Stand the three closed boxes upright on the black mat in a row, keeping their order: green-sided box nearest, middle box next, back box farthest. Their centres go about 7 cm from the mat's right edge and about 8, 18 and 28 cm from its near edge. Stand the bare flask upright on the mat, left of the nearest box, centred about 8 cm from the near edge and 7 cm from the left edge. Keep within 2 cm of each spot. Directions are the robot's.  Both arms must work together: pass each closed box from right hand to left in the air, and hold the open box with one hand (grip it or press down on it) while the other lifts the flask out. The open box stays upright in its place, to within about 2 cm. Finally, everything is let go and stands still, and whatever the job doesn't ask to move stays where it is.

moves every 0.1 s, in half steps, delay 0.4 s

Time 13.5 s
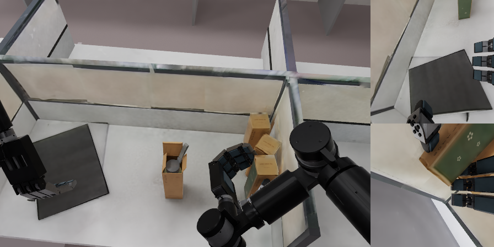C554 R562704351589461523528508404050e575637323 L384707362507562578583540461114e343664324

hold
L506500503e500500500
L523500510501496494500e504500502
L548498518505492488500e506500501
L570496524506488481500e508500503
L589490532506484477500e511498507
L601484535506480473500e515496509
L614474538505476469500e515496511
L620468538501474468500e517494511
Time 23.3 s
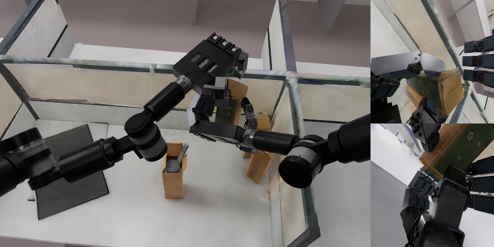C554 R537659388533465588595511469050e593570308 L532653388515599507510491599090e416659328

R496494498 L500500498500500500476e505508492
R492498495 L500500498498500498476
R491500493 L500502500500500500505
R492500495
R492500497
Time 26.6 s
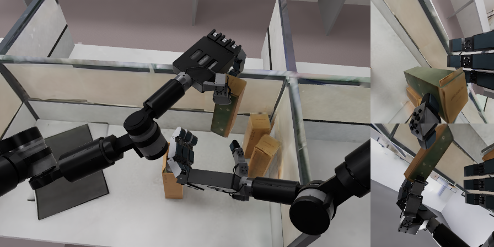C554 R525668355524479595596518479092e597575312 L531651389514599507509491599043e417658328

L496504502500496500500e502504496
L483520510498490500500e501516490
L462542519494480503500e498532482
L440564525490470503500e496544472
L418580529490460503500e493556464
L394590527490452503500e490566453
L368598526490446503500e487572443
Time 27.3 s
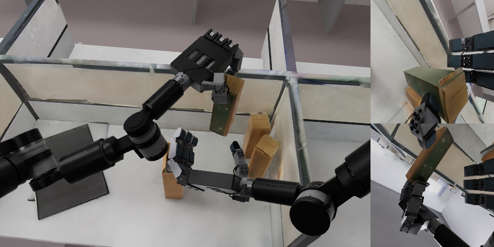C554 R525668355524480595596518479092e598576312 L529653390514599507504492600043e417660326

L345600516490440503500e482574435
L321600500492434503500e480572427
L306594481494428503500e475570422
L294586460496426502500e475564418
L290572440500428504500e471558416
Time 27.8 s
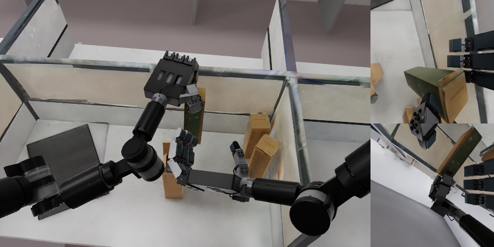C554 R525668355524480595596518479092e598576312 L502674397511599503464501593043e414676315

L297558423505432506500e469550416
L309542410506434505500e469540420
L331528404509440507500e471532426
L357518406511450507500e474524434
L386508416511460507500e477518444
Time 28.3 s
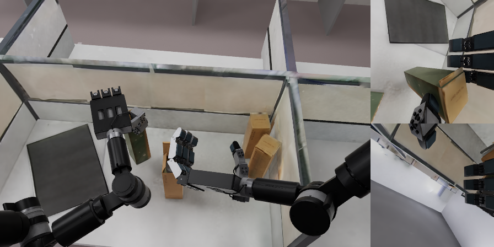C554 R525668355524480595596518479092e598576312 L456695390507600505418503557043e409691296

L418502435508470505500e484512459
L455500462504482504500e492506479
L483500485500494502500e497502492
L498500496
hold
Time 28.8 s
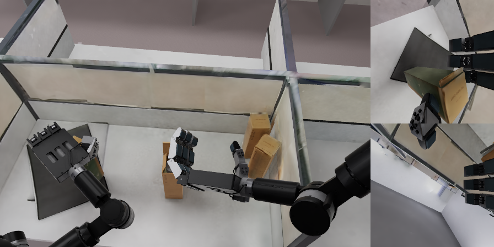C554 R525668355524480595596518479092e598576312 L414702367497599513401495510043e401699278

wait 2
L500512500
L500524500
L502528498
L500524498
L500520500
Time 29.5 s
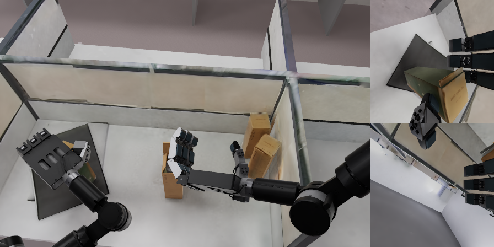C554 R525668355524480595596518479092e598576312 L408702362494599515400494502043e400700275

L500512500498500500523
L500504500498500500523
L500500500500500500507
hold
hold
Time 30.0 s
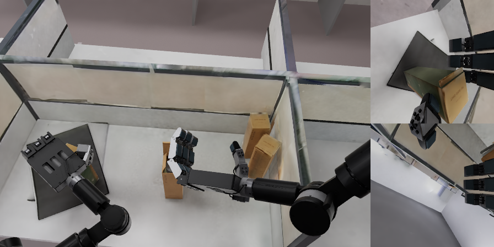C554 R525668355524480595596518479092e598576312 L409707363495599516400494503051e400700274

hold
hold
hold
L503496494500500500514
L509492489500500500514
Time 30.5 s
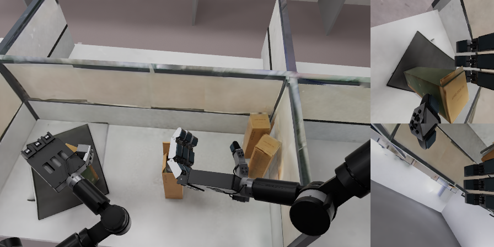C554 R525668355524480595596518479092e598576312 L409707363495599516400494503065e400700274

L505484494500500500516
L502476498500500500511
L500470500
L500470500
L500470502
L500472502
L502472500
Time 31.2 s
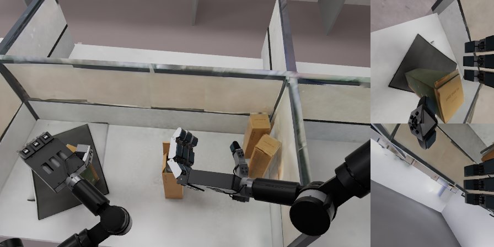C554 R525668355524480595596518479092e598576312 L409705361494599515400493502092e401700274

L502476500
L500486500
L500496500
hold
hold
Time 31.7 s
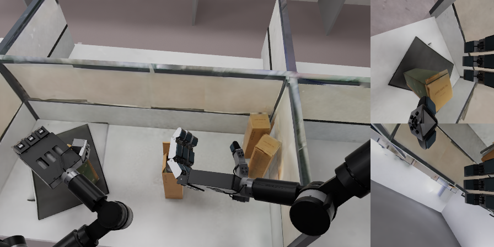C554 R525668355524480595596518479092e598576312 L409697360494599515400494502090e402700275

R501500512497508508500e505514510
R512504541490534525500e513546529
R538520569479564540500e518580545
R572546570472582543500e522596546
R589560550471578533500e521592538
R570554522477554518500e516564523
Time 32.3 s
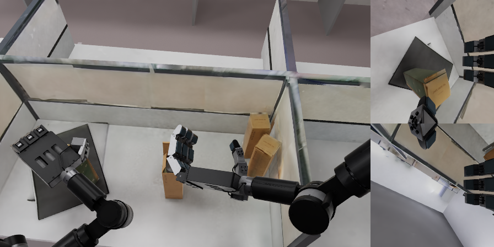C554 R526668357531482593594522473092e599578314 L409696360494599515400494502090e403699276

R531526505491522507500e507528509
R506506499
hold
hold
hold
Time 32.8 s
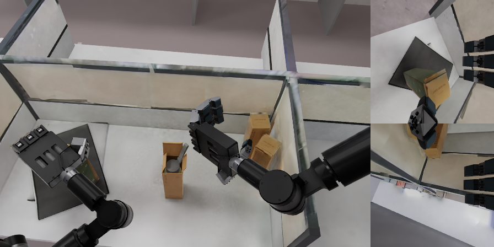C554 R542677370578513561555533423092e603597322 L409696360494599515400494502090e403699276

R512526503499504492500e482512506
R547588506497514470500e441540517
R578644499497522446500e396578523
R587654486502522434500e367606516
R568624476508516435500e363614498
R536582471511510447500e382602482
R510544475509504469500e422568481
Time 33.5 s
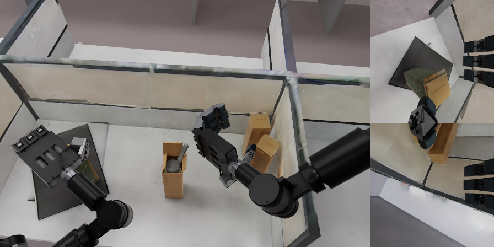C554 R546685371582506557554528420092e598601324 L409696360494599515400494502090e403699276

R499518488505500490500e467528489
R500504498
hold
hold
hold
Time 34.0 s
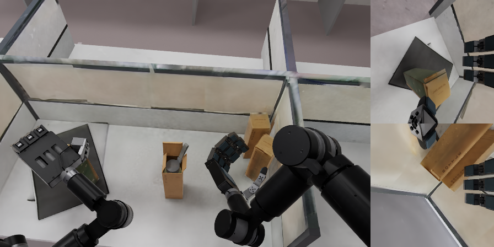C554 R561713366581462545551507414092e569626323 L409696360494599515400494502090e403699276

R510494499500498498496
R520488500500494498500
R524486502500494500500e541490512
R518488502e541498512
R517496511
R518498519
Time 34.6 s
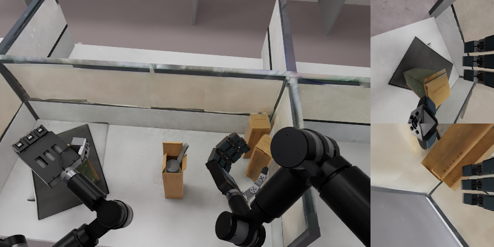C554 R562712366580460546552507415087e569626323 L409696360494599515400494502090e403699276

R518500523
R518500523
R511500513e522500504
R505506512500498500484e518506502
R501512516500498500484
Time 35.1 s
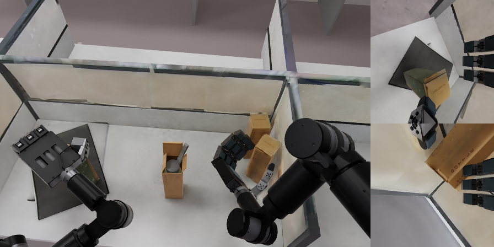C554 R566711368579460547554508416087e576624325 L409696360494599515400494502090e403699276

R500514518
R501510510
R500502502500500500479
R500500500500500500477
hold
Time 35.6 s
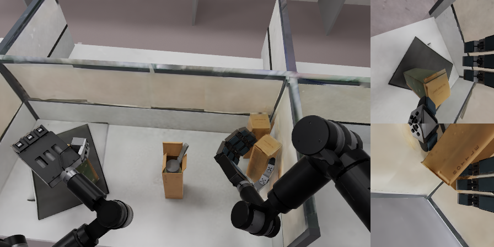C554 R568711373579460547554508416071e579624326 L409696360494599515400494502090e403699276

hold
hold
hold
hold
R496490496
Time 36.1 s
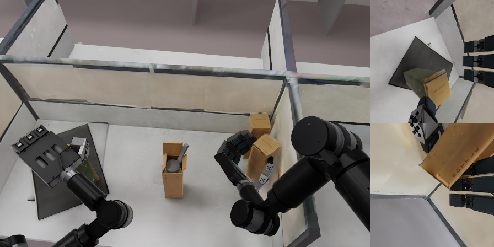C554 R569712374579460547554508417046e579625326 L409696360494599515400494502090e403699276

R491478493
R489474493
R490472495
R489474493
R489474493
R492480495
R496490498e510498501
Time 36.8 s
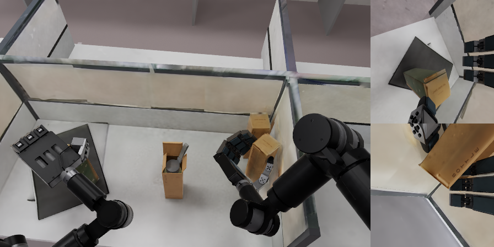C554 R568710373579460547554508416046e579623326 L409696360494599515400494502090e403699276

Re510504501
hold
hold
hold
hold
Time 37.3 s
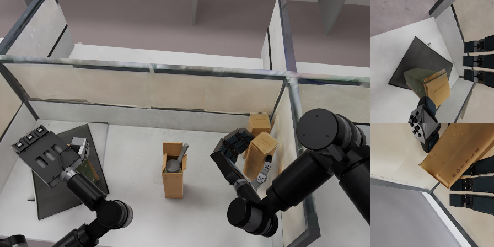C554 R565705371578461548555508417046e578619326 L409696360494599515400494502090e403699276

L511500507500502498500e505498506
L536496525498512496500e510494517
L574490546495524492500e517488533
L614482562495538488500e524482548
L649470569497548486500e529474560
L677456571497556488500e534466569
L700440563499562490500e539456577
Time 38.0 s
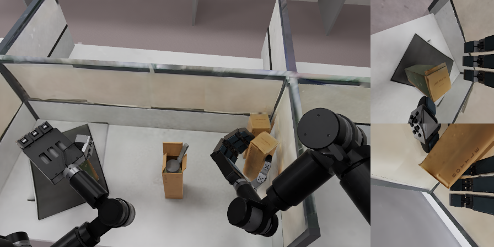C554 R565705371579461548555508417046e579619326 L414695364497599514400496508090e404698279

L713426546501568492500e537448581
L715416527504570498500e535440581
L709410506508568501500e535430579
L698408487508566503500e531426576
L678414470508562505500e528422568
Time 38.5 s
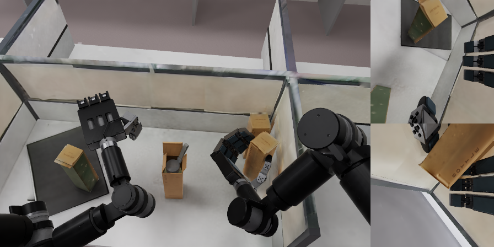C554 R565705371579461548555508417046e579619326 L458685381513599508416506554090e413690295

L653424461511556507500e521422560
L625436459511550511500e517426553
L599448461509542511500e514432543
L573460466507532509500e511442533
L550472474507522507500e506456524
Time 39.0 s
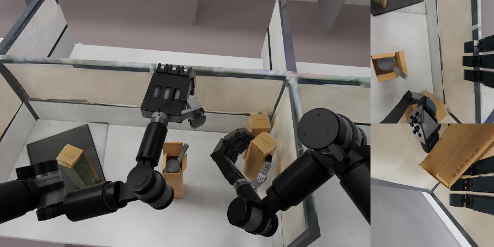C554 R565705371579461548555508417046e579619326 L510663379514599506462500592090e421672314

L527484486504512504500e503474512
L510494495e500492504
hold
hold
hold
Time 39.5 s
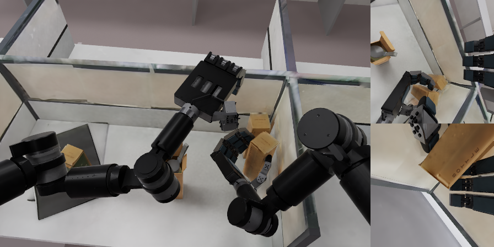C554 R565705371579461548555508417046e579618326 L530652370508599510492491599090e424657323

hold
R492488505498494500500e512484501
R465456515494478499500e540448501
R430410524492460501500e576408495
R399366517498444504500e601386481
R385340494506436505500e606386467
R395344475512440505500e593406460
R431390474510460505500e563442468
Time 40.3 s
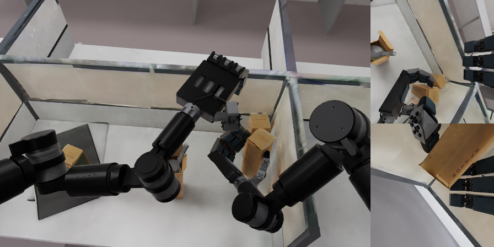C554 R560699373572461558564504423046e585612325 L531652370508599510493490599090e424656324

R475454488504486504500e525478486
R496492498
hold
hold
hold
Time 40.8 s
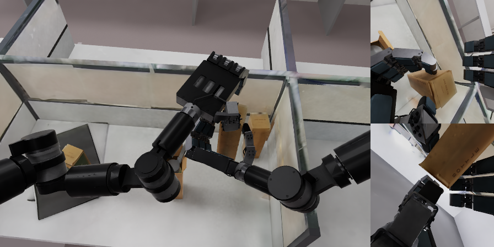C554 R536666370540458581591510460046e605590319 L531652370508599510493490599090e424656324

R500488500
R500476500498498500500
R500472500
R500474500
R500476500498500502500 Le505514488
R500478500 Le507516485
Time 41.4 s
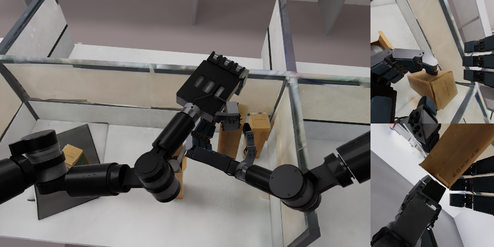C554 R537665370541459582591510460046e606589319 L531652370508599510493490599090e424656324

R500480500498498500500
R498484500
R498484502
R500488500498500500500
R498494496 L500500500500500500475
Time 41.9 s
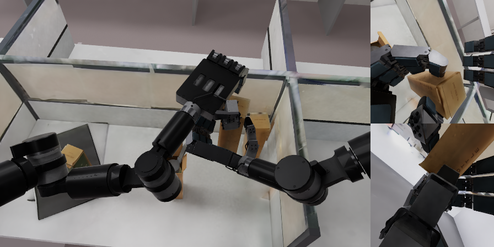C554 R537658370540461583591510461046e608581314 L531651370508599510492490599090e424658323

R494498495 L500500500500500500475
R491502493
R493500493
R494500495
R494500495 Le503508492
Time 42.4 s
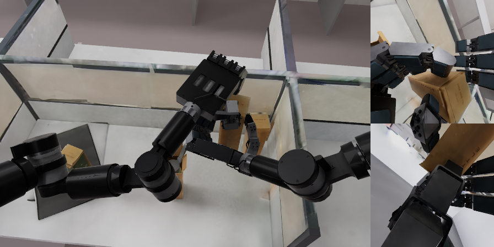C554 R536656369539462584592509461046e609578311 L531652370508599510492490599061e424658323

R496500496 L500500500500500500476e503508492
L500500500500500500476
hold
hold
hold
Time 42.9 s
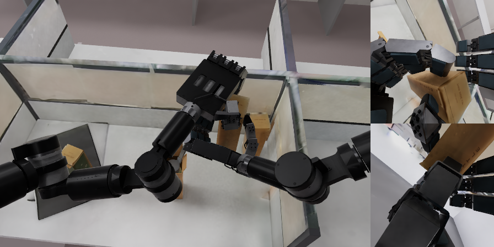C554 R535655369540462583591510460046e607577312 L531651370508599510493490599065e425659322

hold
hold
hold
R504488498500500500540 L500488500
R506476495500500500540 L500478500
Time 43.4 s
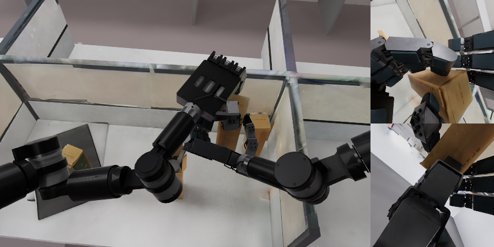C554 R535655369540461583591510460046e607577311 L531652370508599510493491599041e425659321

R506482497500500500521 L502484498
R502494500500500500508 L502492500
hold
hold
hold
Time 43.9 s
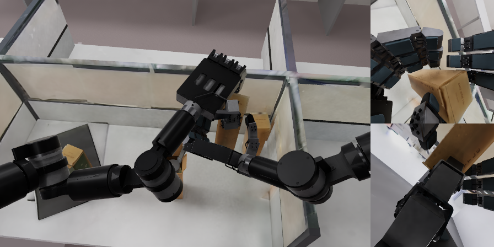C554 R535653368539462584592509461086e608575310 L531651370507599510493490599041e425658322

hold
R497518466492488497500e522502496
R487546393479464494500e559502485
R485550373476460496500e563502480
R492522432488478499500e533500487
R501502488
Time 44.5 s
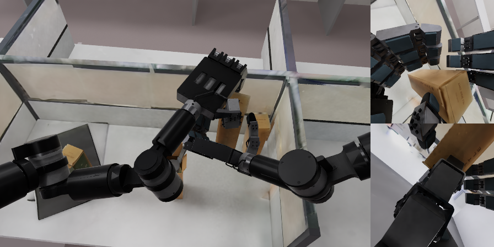C554 R535652368539461583592510461093e608574309 L531650370507599510493490599041e426658322

hold
hold
hold
hold
L493506509498496500500e498502500
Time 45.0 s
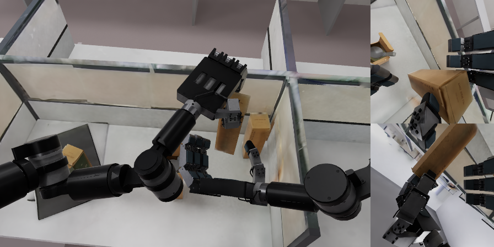C554 R532660348518472594598503482093e617575307 L531650370507599510493490599041e426658322

L471522531494486501500e494506501
L439544560488472501500e490514501
L403566587484456501500e484520499
L372584597482444502500e480524500
L342596600482434502500e476528498
L313606591482426502500e474530498
L290608573484420503500e470532497
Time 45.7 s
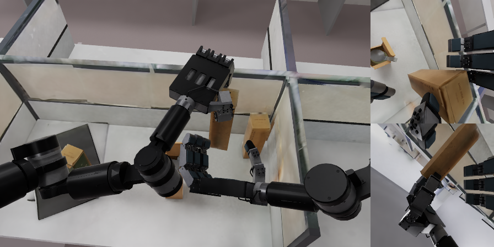C554 R533660349518472594598503482093e617575307 L523654378507600506479496598041e424659322

L275602550486418505500e469532495
L269594522492416505500e467532495
L273582496497416508500e467532495
L285566473501420512500e469528493
L305550455505426514500e469528493
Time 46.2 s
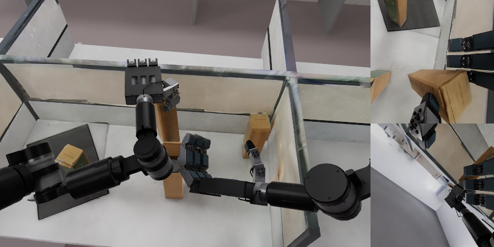C554 R533660349518472594598503482093e617575307 L476680401507600494424509564041e418666321

L331538444507434513500e471524492
L358526440509444513500e473522494
L389516445507454513500e477516494
L424508456505468512500e486512495
L458504474505482508500e492506497
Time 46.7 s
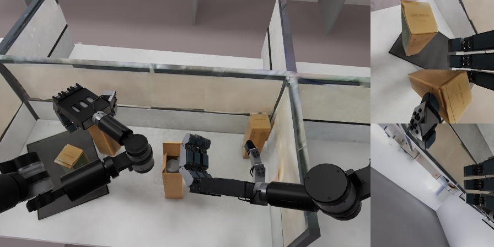C554 R533660349518472594598503482093e617575307 L425698398503600496400503503041e411674319

L483502489502492502500e496502498
L496500496
L500500500
hold
hold
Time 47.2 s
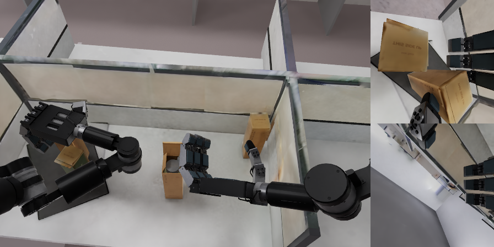C554 R533660349518472594598503482093e617575307 L400702386493600502406494467041e406678318

L500512498
L500524498502500502500
L500528496
L500524496
L500520500
L500512500500500500526
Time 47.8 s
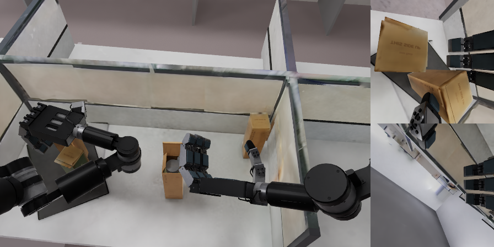C554 R533660349518472594598503482093e617575307 L399703386493600503406495465041e406678318

L500504500500500500526
L500502500500500500508
hold
hold
hold
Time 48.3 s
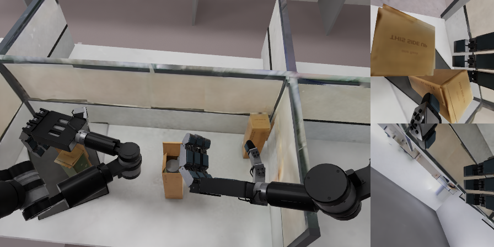C554 R533660349518472594598503482093e617575307 L399708385492600504407494465062e407679316

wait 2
L506496497500500500514
L511490493500500500514
L508482495500500500516
L502474498500500500511
L500470500
L500470502
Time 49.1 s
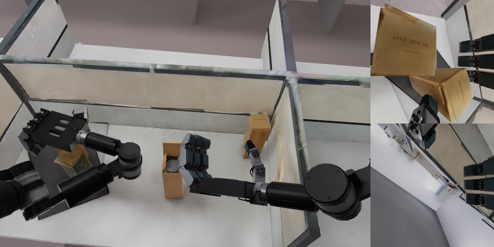C554 R533660349518472594598503482093e617575307 L399708385493600504406494465075e408679316

L500472502
L500472500e500502500
L500470500e500502498
L500474500
L500488500
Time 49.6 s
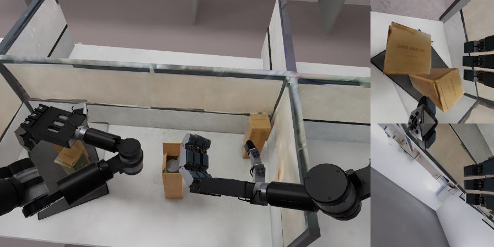C554 R533660349518472594598503482093e617575307 L401702384493600503406494466090e407678317

hold
hold
hold
R499476534502516504500e478486496
R500422592511546511500e435464490
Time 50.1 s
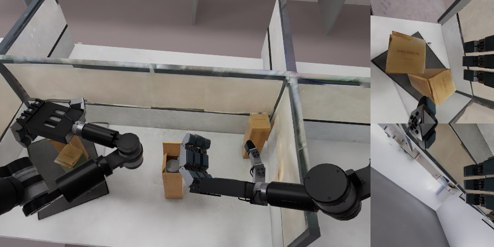C554 R533660349518472594598503482093e617575307 L400696384493600503406494465090e407677318

R500378614516566521500e406452482
R498398574512554519500e422464483
R496456524505524508500e463484491
R498494502
hold
hold
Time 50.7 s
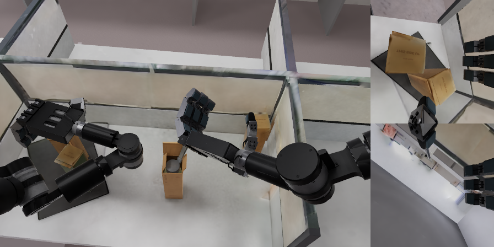C554 R533643366551468580586515451093e606569305 L400696384493600503406494465090e407677318

hold
R501506508e499506506
R504524524498506500500e490518519
R508548545496514500500e475536536
R512574563494520501500e462554549
R518600573492524499500e453572556
